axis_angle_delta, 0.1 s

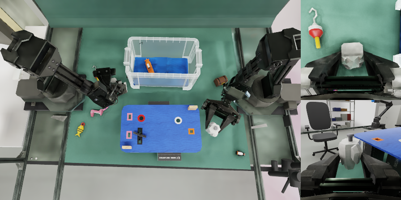R -184 -210 125, -88 47 9, 47 88 0, 41. L 53 233 19, 70 9 -71, 14 -99 1, 42. Camera -302 24 873, 30 2 -95, 2 -100 -1

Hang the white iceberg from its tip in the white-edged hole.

right position: 0.0 0.2 -3.2; rotation: -0.19 0.87 0.46 0.3; gripper: 0.0
left position: -0.5 -0.5 3.4; rotation: -0.75 0.31 -0.59 1.7; gripper: 0.0
